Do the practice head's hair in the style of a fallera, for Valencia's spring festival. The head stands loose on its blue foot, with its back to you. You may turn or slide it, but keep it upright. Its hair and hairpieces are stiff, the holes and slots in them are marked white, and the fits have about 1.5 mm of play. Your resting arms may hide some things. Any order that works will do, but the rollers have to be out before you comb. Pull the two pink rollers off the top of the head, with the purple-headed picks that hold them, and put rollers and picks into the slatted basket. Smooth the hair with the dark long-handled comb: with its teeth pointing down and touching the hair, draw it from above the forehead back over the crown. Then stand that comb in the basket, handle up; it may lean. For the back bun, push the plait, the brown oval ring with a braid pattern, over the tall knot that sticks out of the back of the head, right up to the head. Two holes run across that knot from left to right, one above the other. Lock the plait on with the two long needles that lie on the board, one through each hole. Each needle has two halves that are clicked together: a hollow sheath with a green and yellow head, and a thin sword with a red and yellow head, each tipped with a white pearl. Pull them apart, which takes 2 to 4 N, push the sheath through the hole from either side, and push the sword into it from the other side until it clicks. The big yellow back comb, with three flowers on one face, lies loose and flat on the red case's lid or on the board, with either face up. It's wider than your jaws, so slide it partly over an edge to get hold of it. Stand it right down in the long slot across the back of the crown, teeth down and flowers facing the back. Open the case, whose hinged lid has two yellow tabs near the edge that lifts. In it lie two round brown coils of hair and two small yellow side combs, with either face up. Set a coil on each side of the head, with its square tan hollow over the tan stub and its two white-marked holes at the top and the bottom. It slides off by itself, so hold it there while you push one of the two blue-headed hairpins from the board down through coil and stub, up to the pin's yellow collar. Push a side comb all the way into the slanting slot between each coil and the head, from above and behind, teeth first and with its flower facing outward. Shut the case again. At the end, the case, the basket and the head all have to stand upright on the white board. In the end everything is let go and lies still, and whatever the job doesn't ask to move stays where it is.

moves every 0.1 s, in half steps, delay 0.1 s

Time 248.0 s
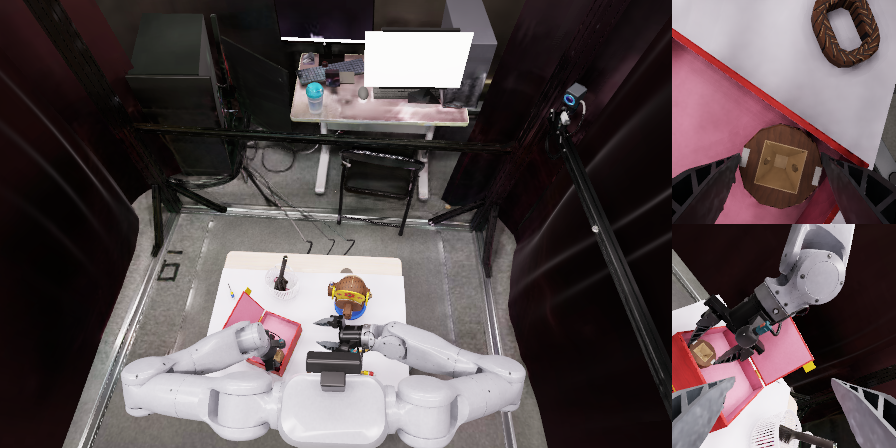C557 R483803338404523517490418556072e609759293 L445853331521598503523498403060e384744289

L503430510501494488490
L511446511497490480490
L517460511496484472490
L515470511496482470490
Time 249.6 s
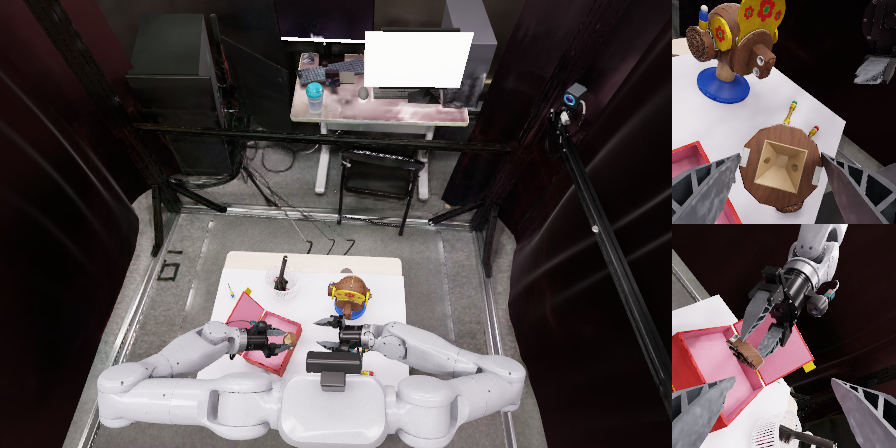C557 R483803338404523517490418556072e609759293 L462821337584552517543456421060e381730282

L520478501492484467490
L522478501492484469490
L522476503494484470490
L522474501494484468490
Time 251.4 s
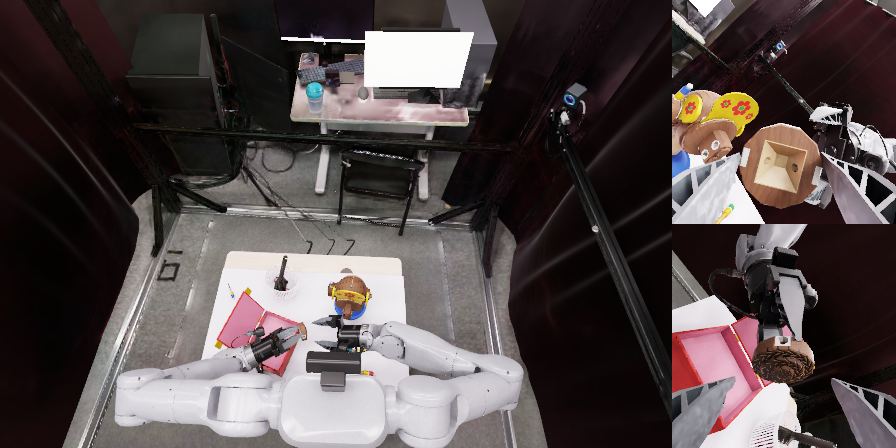C557 R482803339404523517490418557072e608760293 L474805340589496544526425440060e383743283

R484506501
R486504501
R486504501
R488504501
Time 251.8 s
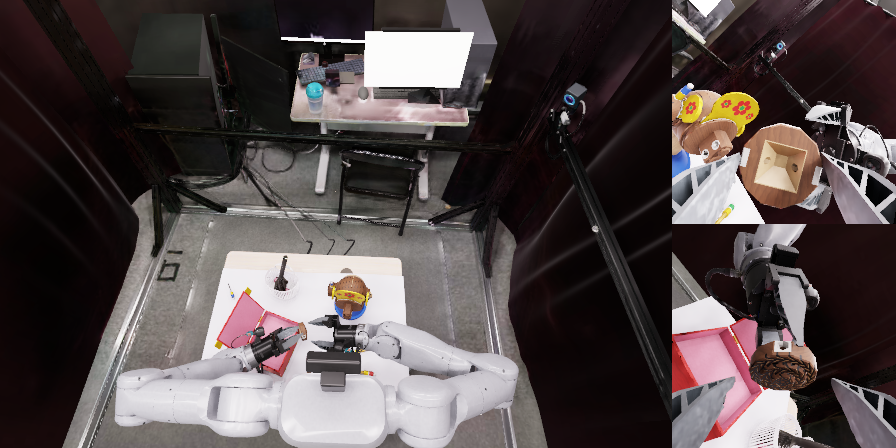C557 R478803339404523517491418557072e606763295 L474805340589496544526425440060e383743283

R488504501
R490504501
R490504501
R490504501
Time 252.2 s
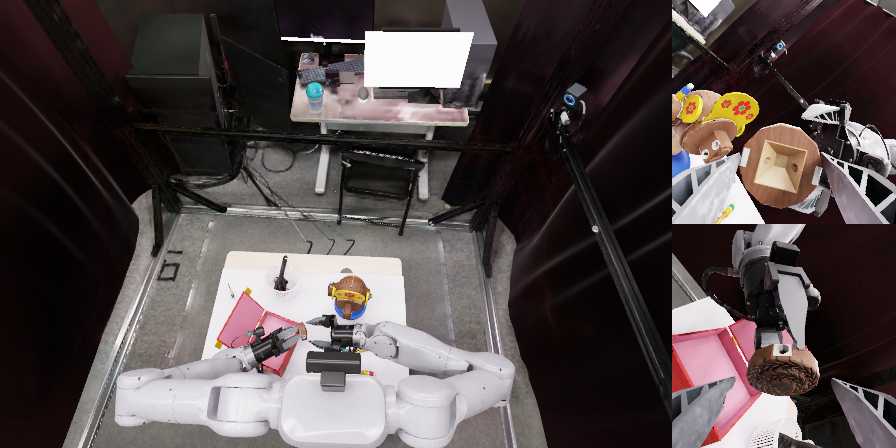C557 R477804339404523517491418557072e604764296 L474805340589496545526425440060e383743283

R492502499
R492502499
R492504501
R490504501
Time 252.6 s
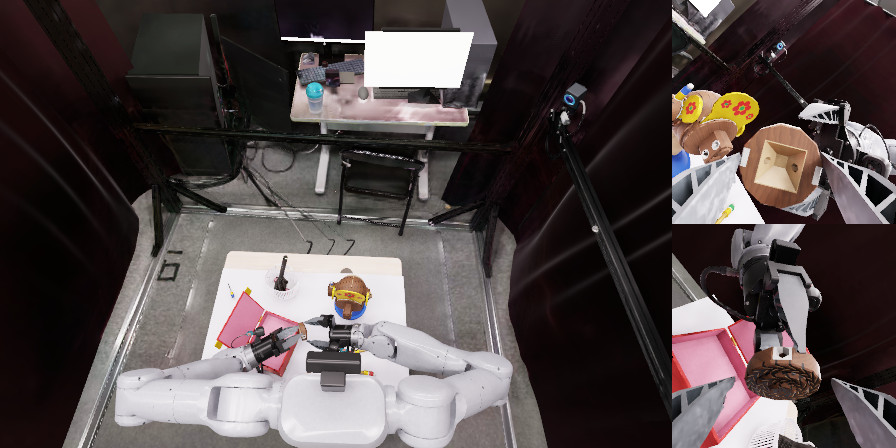C557 R475804339404523517491418557072e603765296 L474805340589496545526425440060e383743283

R490504501
R490504501
R490504501
R492502501
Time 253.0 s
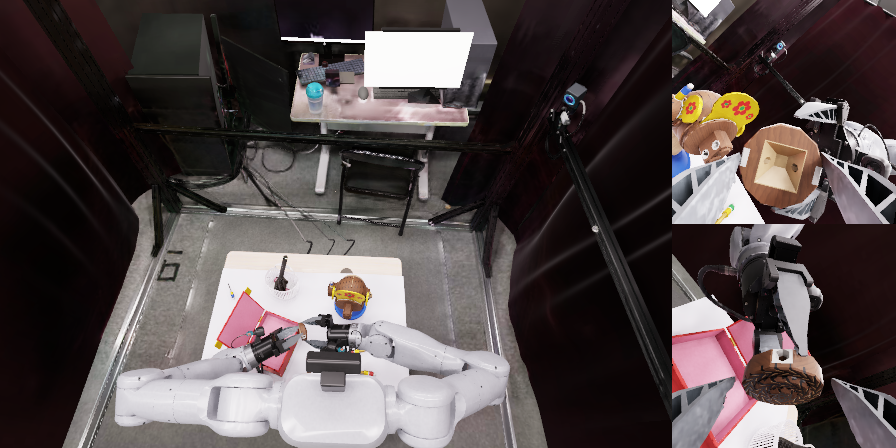C557 R474805340404523517491418557072e602766297 L474805340589496545526425440060e383743283

R496502500500500500460
R498502500500500500460
R498502500500500500460
R498500500500500500460
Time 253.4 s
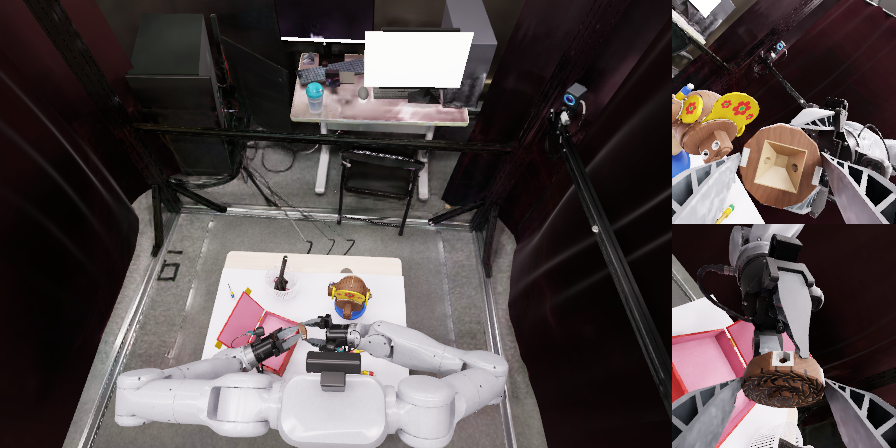C557 R473805340404523517490418557058e602766297 L474805340589496545526425440060e383743283

R498500500500500500460
hold
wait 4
L500498498500500500514
L500498498500500500510
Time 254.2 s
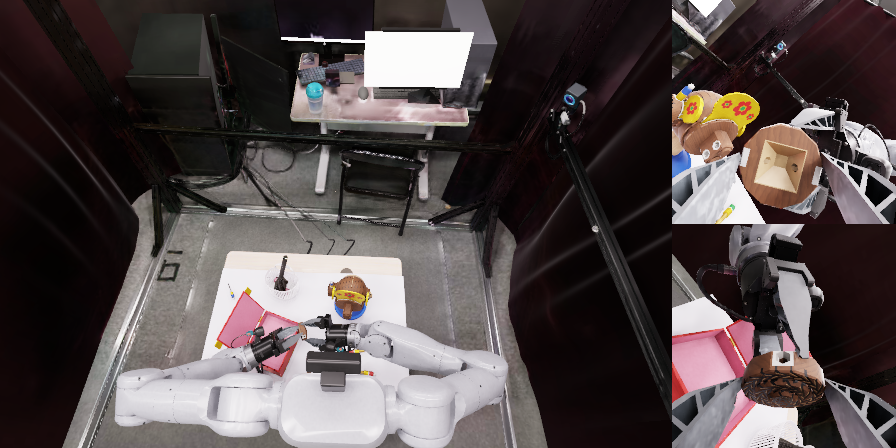C557 R473805340404523517491418557058e602766297 L473805340589496545527425440060e383743283

L500500498500500500508
L500500500
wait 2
L479502491
L457502479
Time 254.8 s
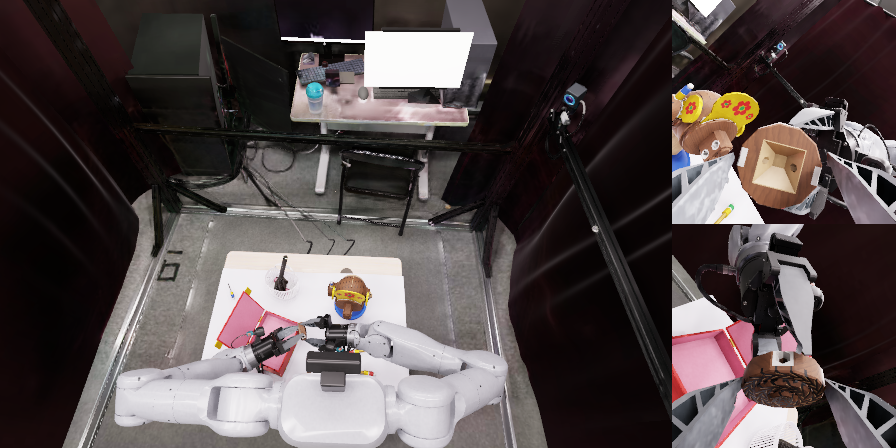C557 R473805340404523517491418557058e602766298 L473805339590495544526425439069e383742282

L438504474500498504460
L432502471500496506460
L455502481500496506468
L457494485499492510487
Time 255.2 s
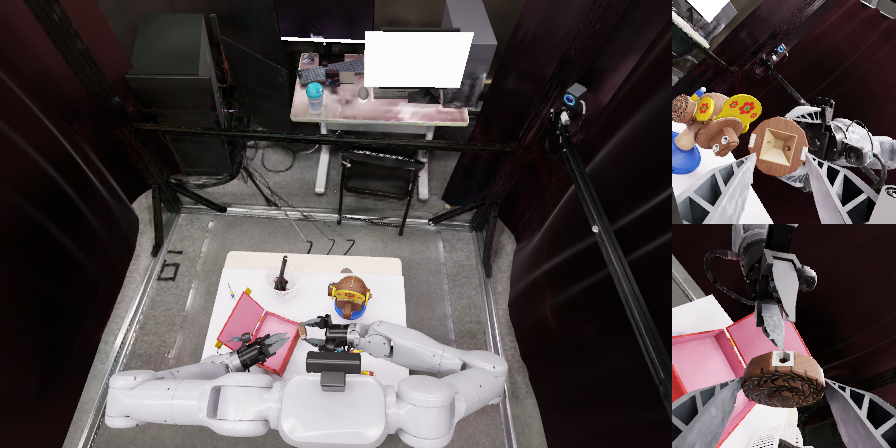C557 R473805340404523517491418557058e602766298 L462805335589497546528426440032e381736281

L443482482501488512500
L431480477501486516500
L457488483499492512500
L457486483499492512500
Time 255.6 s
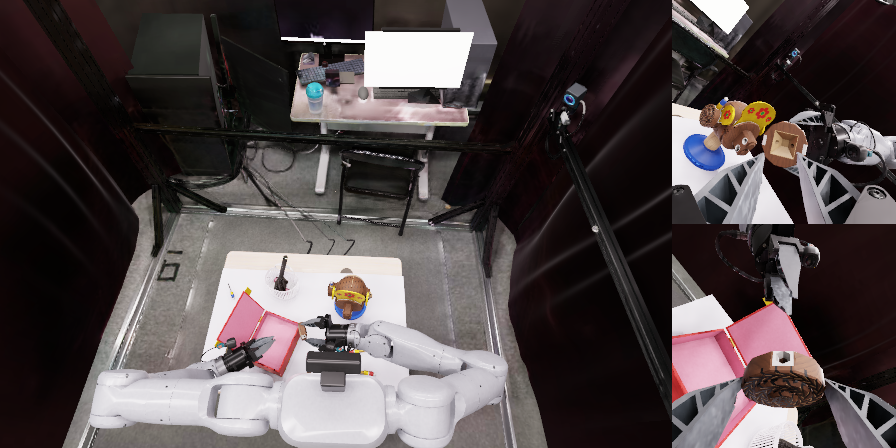C557 R473805340404523517491418557058e602766298 L452802332585504553540429441024e380725280

L443480482501486514500
L431480477501486516500
L457486483499492510500
L457488485499490512500
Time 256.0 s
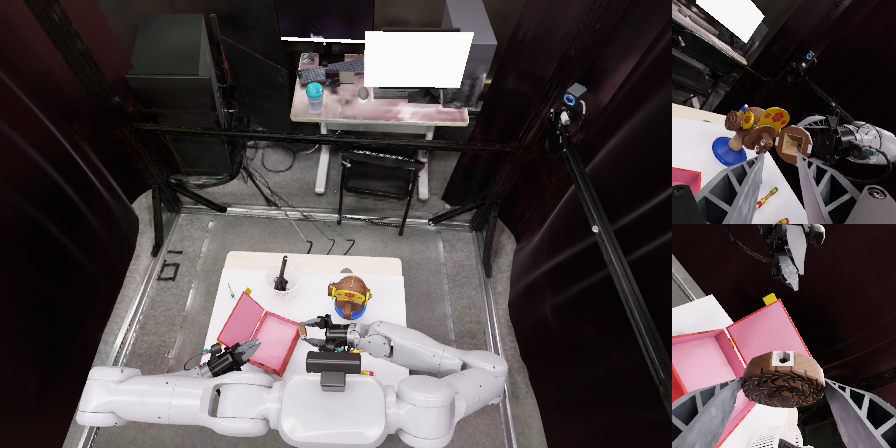C557 R473805340404523517491418557058e602766298 L441798329580511560551434444024e381714279

L443480482501486514500
L431480477501486516500
L457488485499492510500
L455488487499490512500
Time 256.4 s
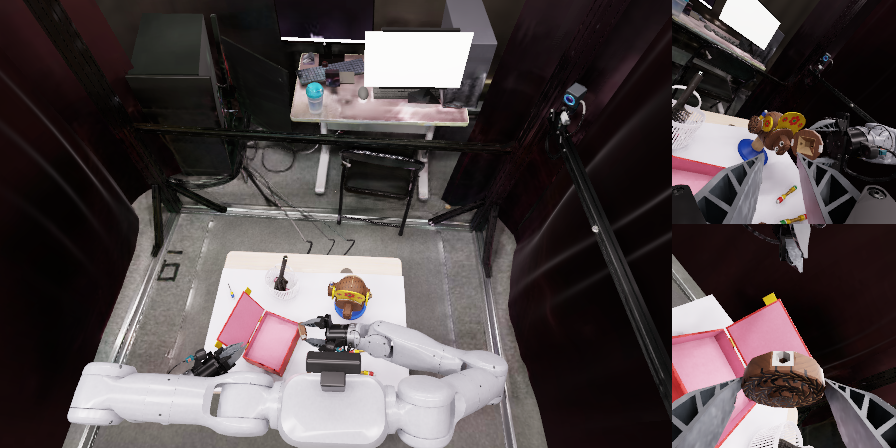C557 R473805340404523517491418557058e602766298 L430794326573517566561439449024e383705278

L441482484501486516500
L429480481503486518500
L455488489501492510500e508478470
L452504495501490512500e504492466
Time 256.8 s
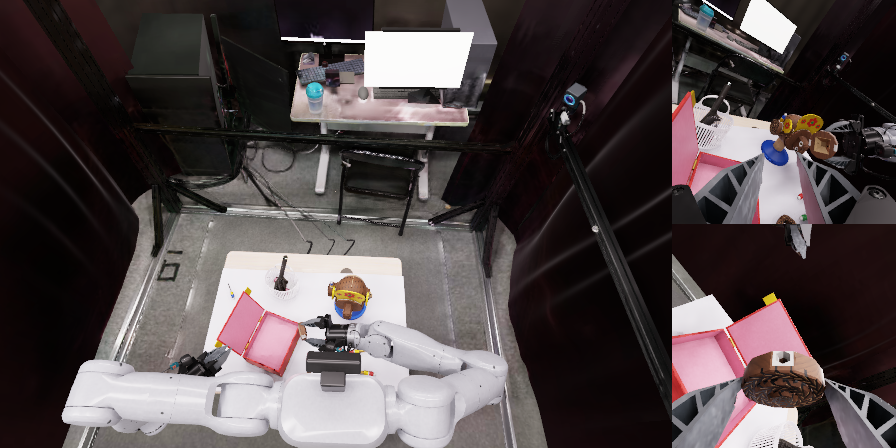C557 R473805340404523517491418557058e602766298 L419791323565523572570446454024e385699277

L436510504505484516500
L424516503503482518500
L441534512501488514500
L457552521501492512500e487542491
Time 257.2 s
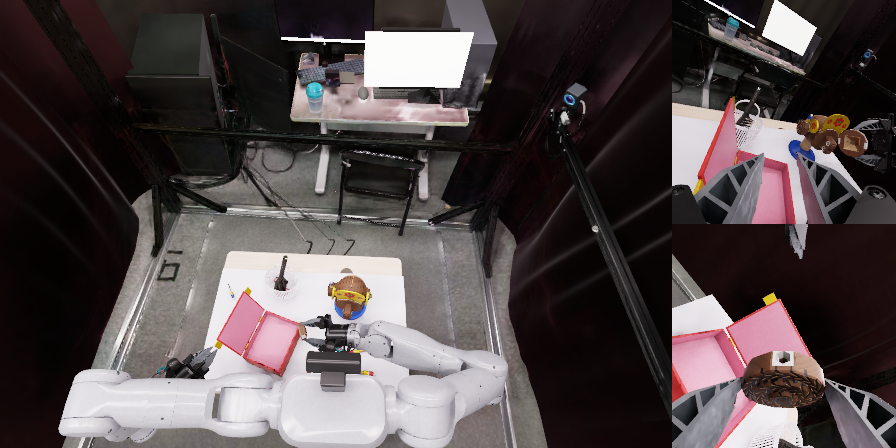C557 R473805340404523517491418557058e602766298 L407794323555529578580455461024e385699273

L468554524503492508500e485548491
L479536519502494504500
L487532515502496502500
L487532515502498504500
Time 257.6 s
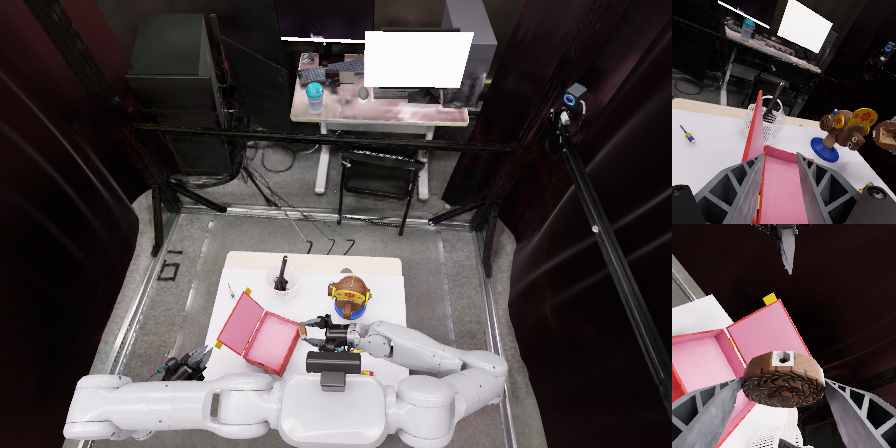C557 R473805340404523517491418557058e602766298 L401804327549531581584459464024e383707273

L489530515
L491524513500498502500
L491520511
L493514510e497516492
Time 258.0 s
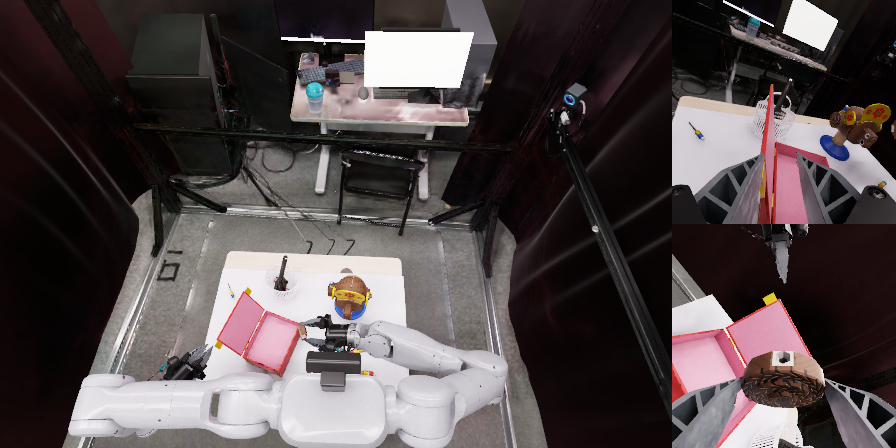C557 R473805340404523517491418557058e602766298 L399809329548532582585461466024e381712274

L493512508502498502500e499512490
L493510510
L498510506
L496510506
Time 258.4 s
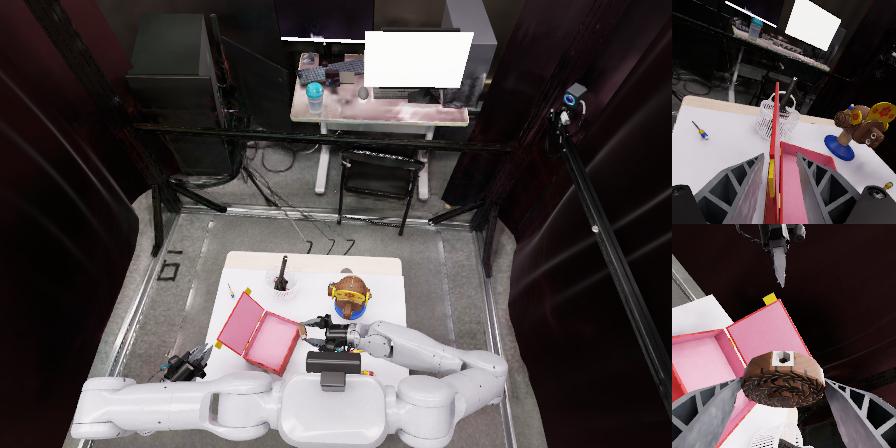C557 R473805340404523517491418557058e602766298 L398812331547532583586462466024e381714273

L494510506
L496506504
hold
hold
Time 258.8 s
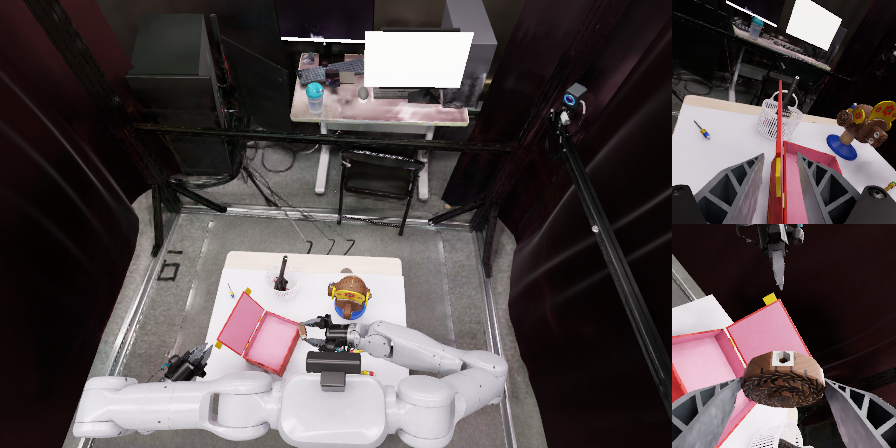C557 R473805340404523517491418557058e602766298 L397813332547532583586462466024e381716274

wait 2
L506512504
L514526507
L516528507
L514524505
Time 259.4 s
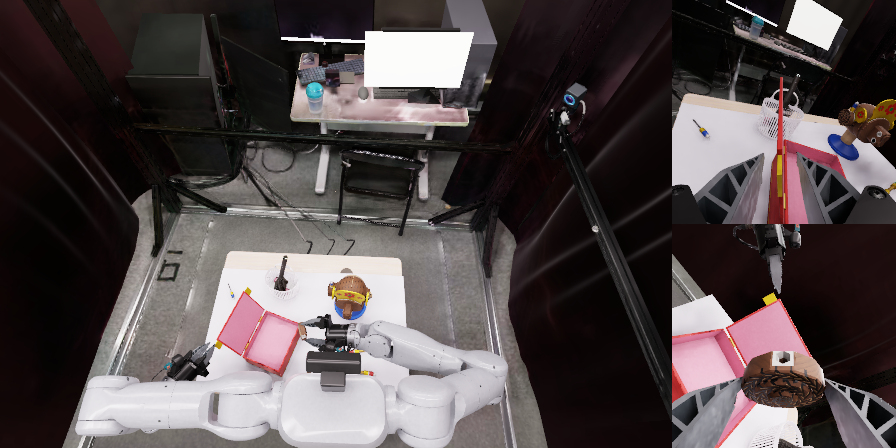C557 R473805340404523517491418557058e602766298 L399817333547531583586462466024e380719275

L512524503
L512524503
L516510497503500510487
L521498491507500518487
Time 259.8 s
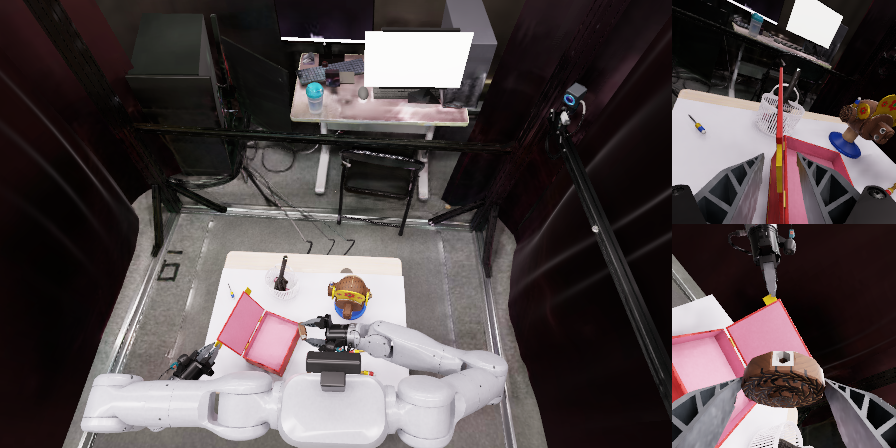C557 R473805340404523517491418557058e602766298 L401821334546532583587464466021e380722275

L533488488510500525493
L539482491516500531500
L547478493520504533500
L551480491520508533500e510492443
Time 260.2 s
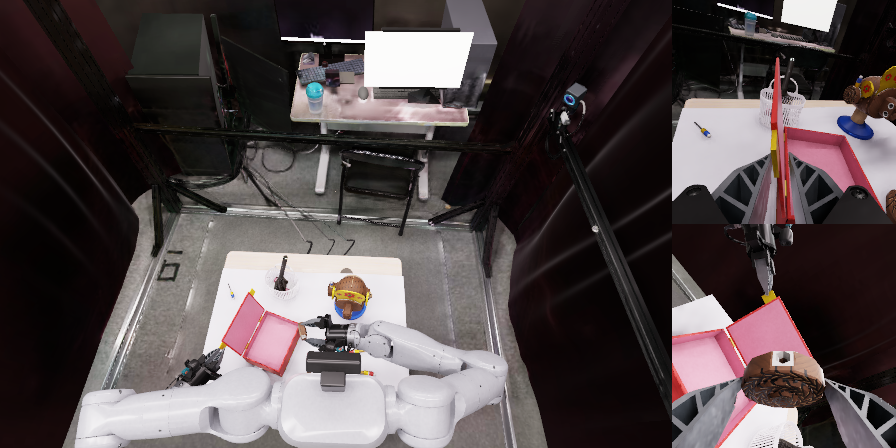C557 R473805340404523517491418557058e602766298 L407820330541536584591484462012e381719267

L551486489516516529500e509496452
L547492489514518527500
L543498489514514531500
L545502487514508533500
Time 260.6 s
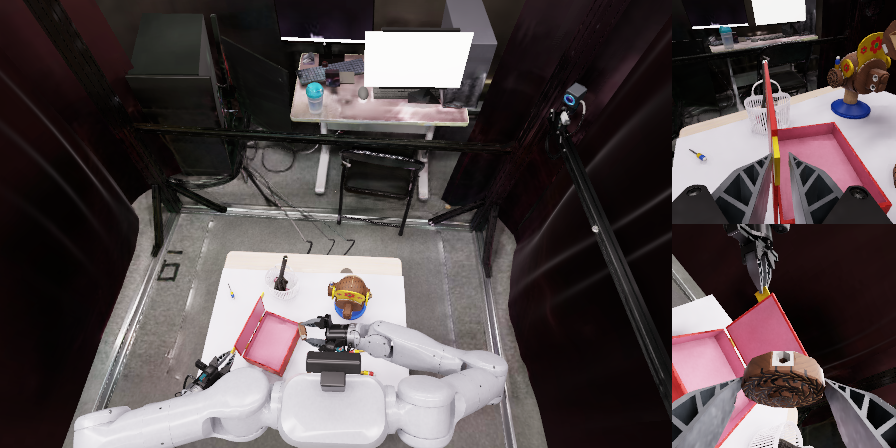C557 R473805340404523517491418557058e602766298 L417819327542537583587510451012e383719257

L543506487514502533500
L541508487514500531500e517522449
L543512487510506531505e515520461
L541514491508512531505
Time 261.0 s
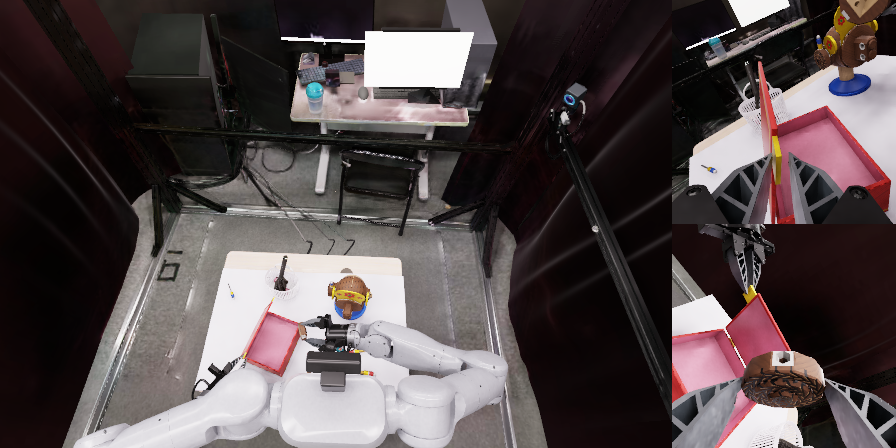C557 R473805340404523517491418557058e602766298 L425822324536540584578536449012e386721249

L541518491504516530500
L539522489502514532500
L539524491506510532500
L539526491510506533500
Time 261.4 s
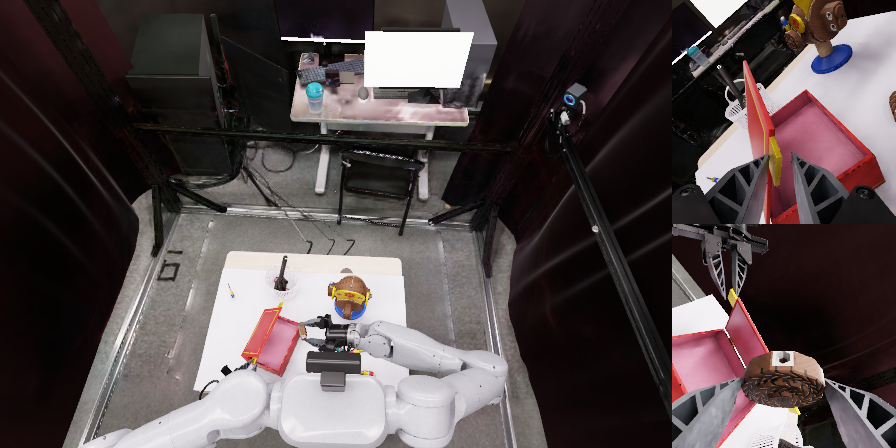C557 R473805340404523517491418557058e602766298 L432827321533547582561556443016e387725247

L535530492514502533500
L532532494516500533500
L526536496514500533500e533568460
L524536496514498533500
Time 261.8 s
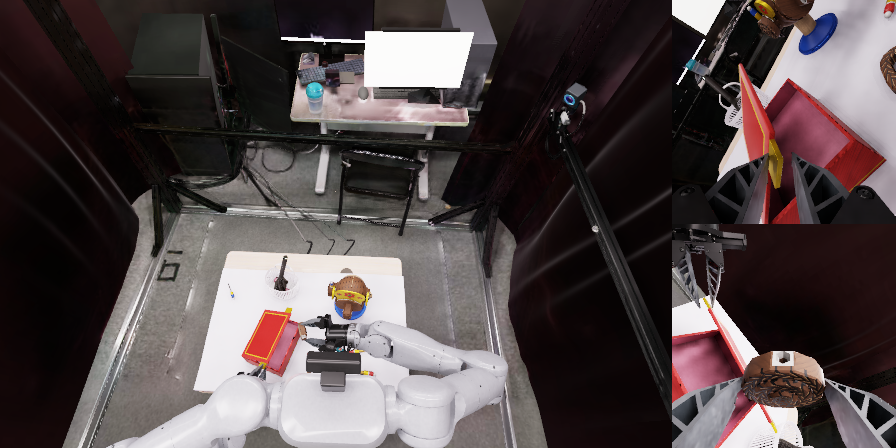C557 R473805340404523517491418557058e602766298 L439834319523547585541575448016e390736243

L520538497516498533500
L518540497516498531500
L512540499514498531500
L510536499512498527500
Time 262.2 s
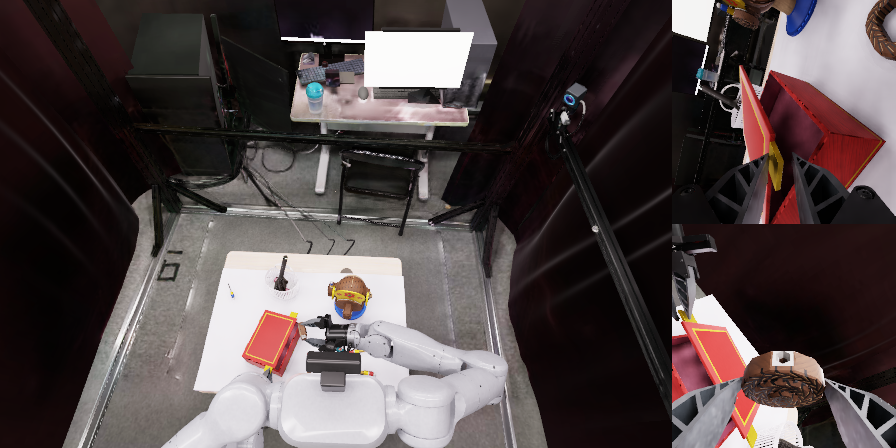C557 R473805340404523517491418557058e602766298 L442842318512542590520588456016e398749235

L508528501511498521500
L506522500507500516500
L504518500505500512500
L502514500505500510500
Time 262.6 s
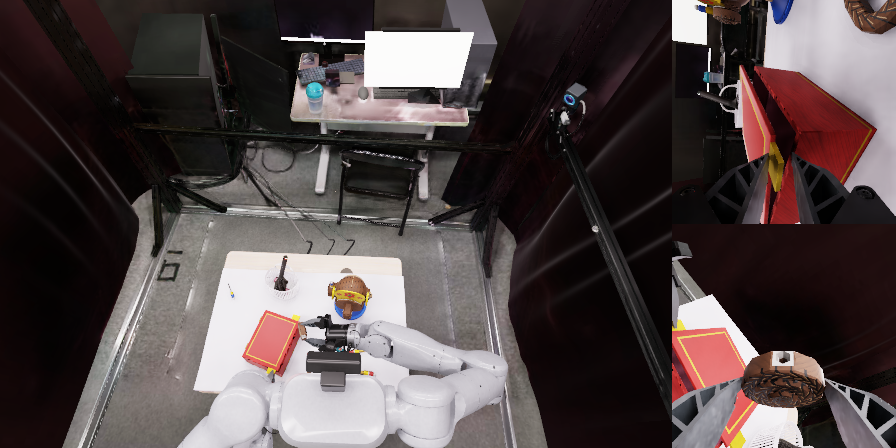C557 R473805340404523517491418557058e602766298 L443848317506538593507592462016e405757233

L502510500503500508500
L502508502503500508500
L502508502505500508500
L502510500505500508500
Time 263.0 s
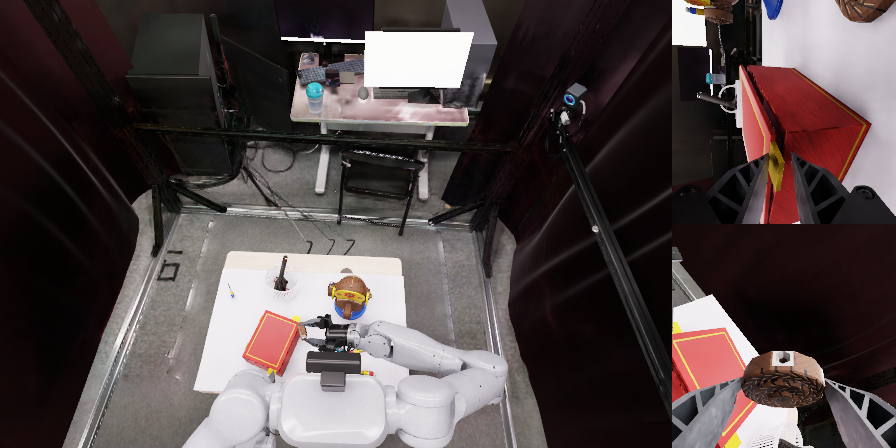C557 R473805340404523517491418557058e602766298 L443850317503535594500594465016e408760232

L502512500503500508500
L502506500
hold
hold
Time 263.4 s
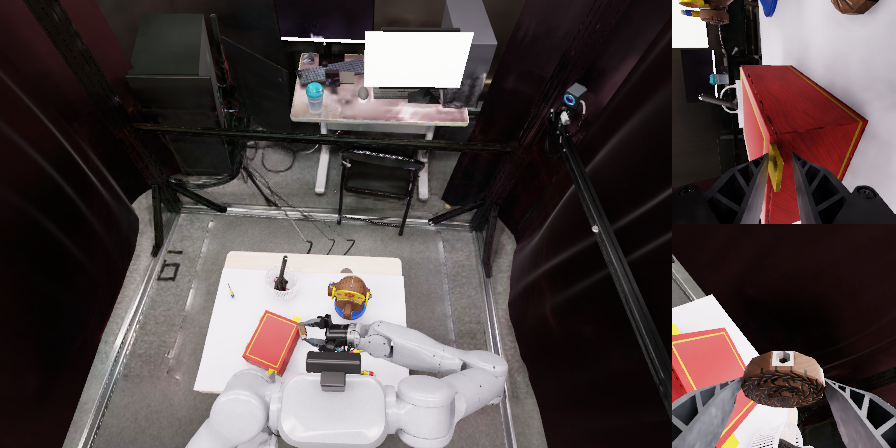C557 R473805340404523517491418557058e602766298 L443852317502533594496594467017e410762232

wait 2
L501492480500500498507
L503482460498500496507
L490458475497492486508
L478438505499486478505
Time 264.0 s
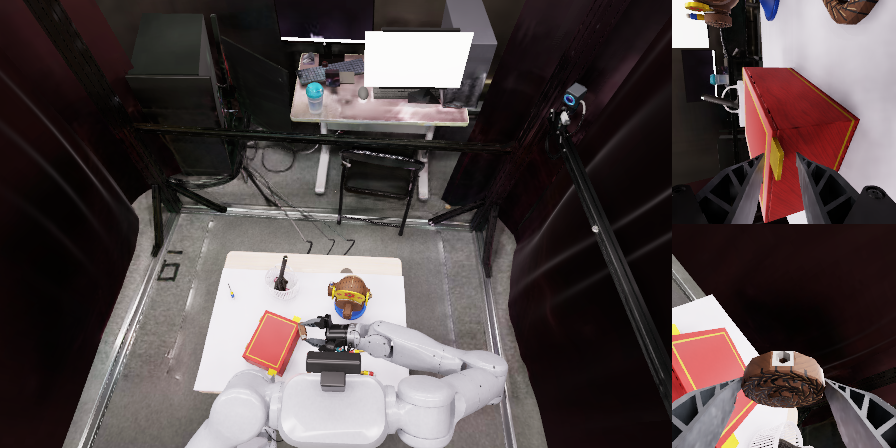C557 R473805340404523517491418557058e602766298 L443849313501534594499594466024e409760231

L469432538504482476500
L466440554502478474500
L466458564504478472500
L466476564504478470500
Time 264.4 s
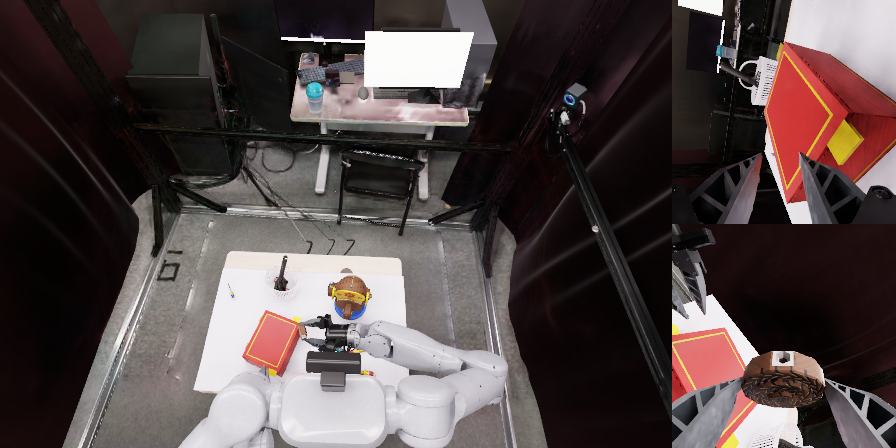C557 R473805340404523517491418557058e602766298 L437838321494535594522592467027e405753230

L462494564504476472500e516520495
L463498568504476472500e522530495
L462502566504476472500
L461500568506476472500
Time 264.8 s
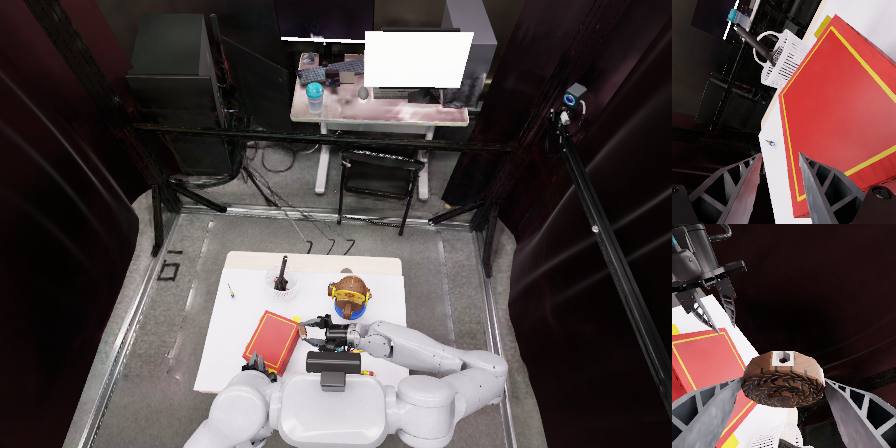C557 R473805340404523517491418557058e602766298 L430838333486537592546585473027e408757230

L461502568504476472500
L459504567504476472500
L459502567506476472500
L460504565506476472500
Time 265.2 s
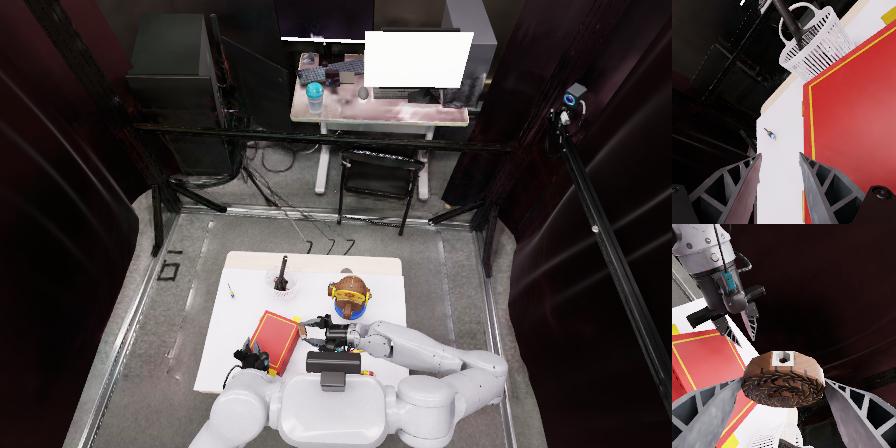C557 R473805340404523517491418557058e602766298 L422840345478539589567573484027e411764233

L462502566504476472500
L461502568504476472500
L459502567504476474500
L458504565504476474500
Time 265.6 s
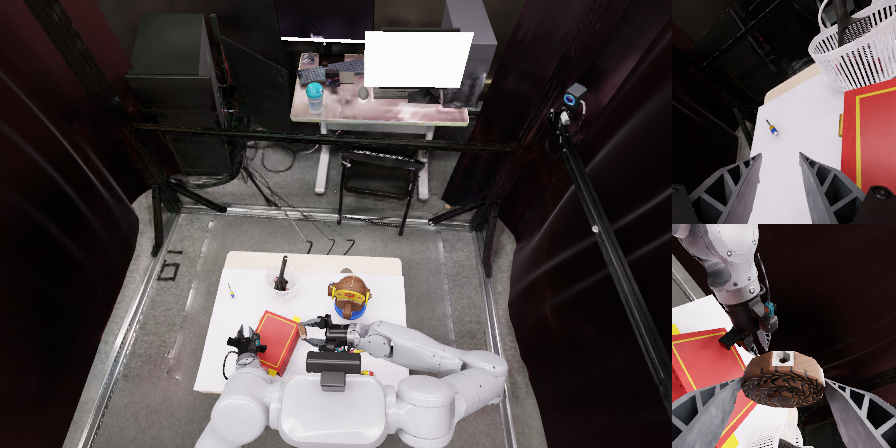C557 R473805340404523517491418557058e602766298 L415842358472544585582557498027e416773238

L460504565504476472500
L460504565504476472500
L459504567504474472500
L459506567504474472500
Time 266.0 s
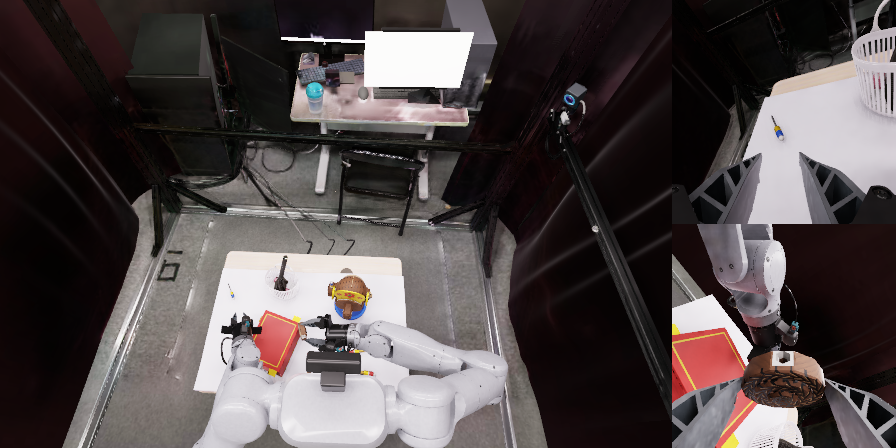C557 R473805340404523517491418557058e602766298 L406845372467550580592537515027e421782248

L462512566504476472500
L460520561504476474500
L473512540503484484500
L478520537503486484500
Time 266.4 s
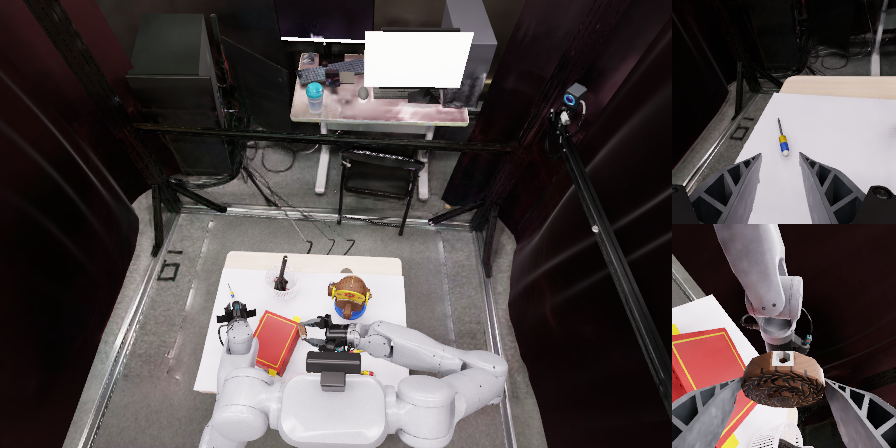C557 R473805340404523517491418557058e602766298 L400848382464555576593521529027e425789259

L475536540501484480500
L473532540501484482500
L480528533501488486500
L484528525503490490500
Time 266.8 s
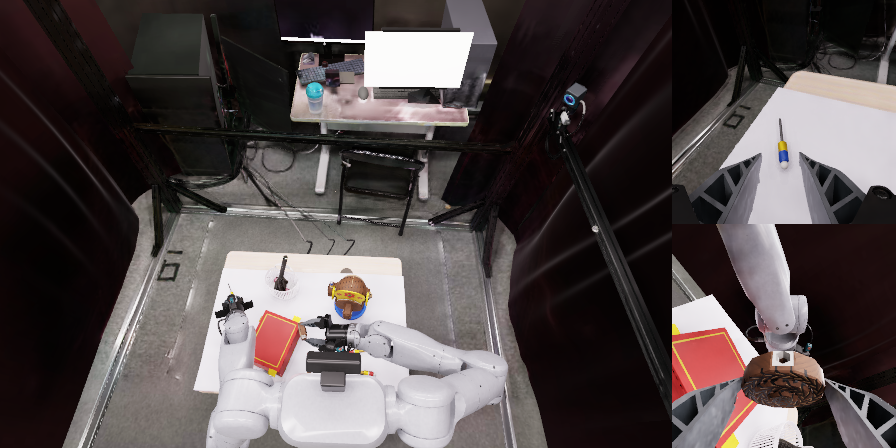C557 R473805340404523517491418557058e602766298 L396855389464559572592510538027e428791268

L487524519503492492500
L491520515501494492500
L491514513500496494500
L493512510500496496500
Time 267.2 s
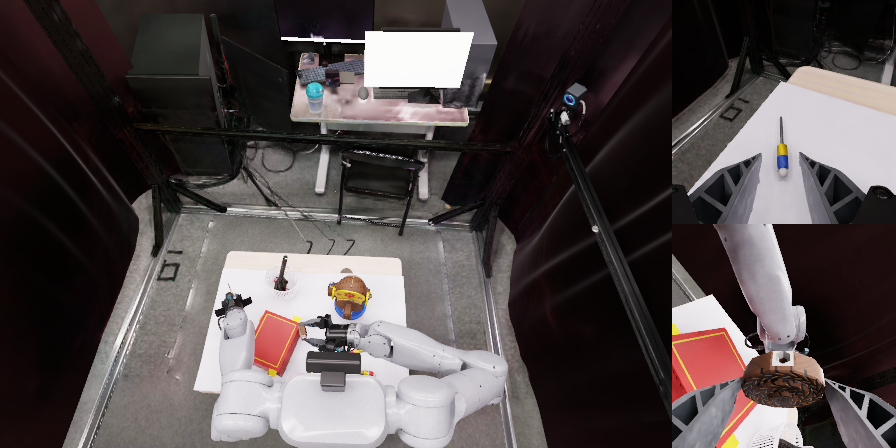C557 R473805340404523517491418557058e602766298 L394859393464560571591504542027e429792275

L493510508
L493508508502496496500
L495508508
L496510506500496496500
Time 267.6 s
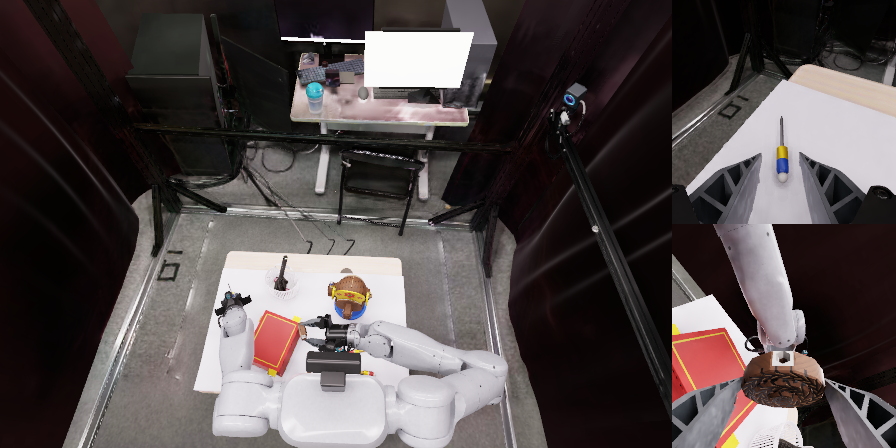C557 R473805340404523517491418557058e602766298 L392862395464561571590502544027e429792278

L496508506
L498504504
hold
hold
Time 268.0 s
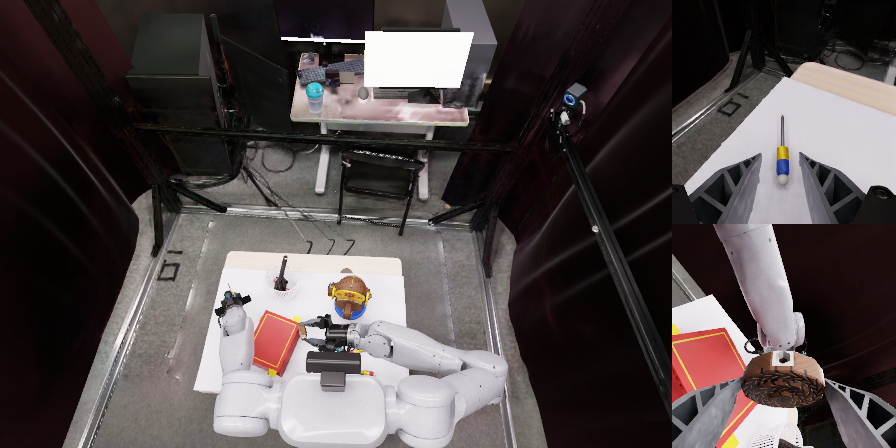C557 R473805340404523517491418557058e602766297 L392863395464562570589501545027e430793279

hold
R512496503498500498490
R522492505496502498490
R528488508496502498490
R530488506496502496490
